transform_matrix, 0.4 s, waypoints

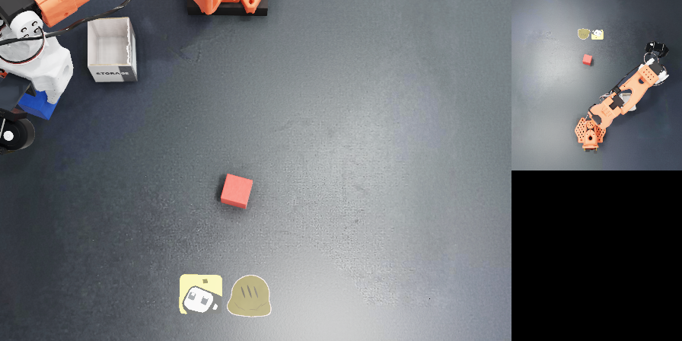R 198 160 100, 13 12 -99, -93 37 -7, 28. Camera -8 382 705, -4 -22 -97, -100 0 4
matrix: -0.355 -0.926 0.126 0.198 -0.922 0.369 0.117 0.160 -0.155 -0.075 -0.985 0.100; gripper: 0.028

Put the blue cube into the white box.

matrix: -0.712 -0.696 0.097 0.173 -0.690 0.718 0.088 0.130 -0.131 -0.004 -0.991 0.110; gripper: 0.015
